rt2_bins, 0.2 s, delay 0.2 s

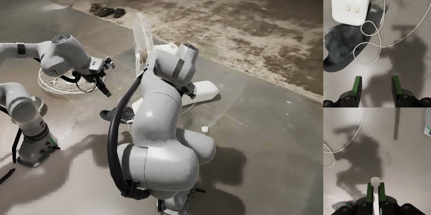R 180 -256 297, -18 29 -94, -81 -59 -3, 11. L 198 39 333, 29 -24 -93, -65 -76 -1, 45. Camera -518 -479 1008, 70 22 -68, 31 -95 0

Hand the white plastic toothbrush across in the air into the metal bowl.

0 128 128 128 128 129 128 254 102 80 131 123 123 110 125
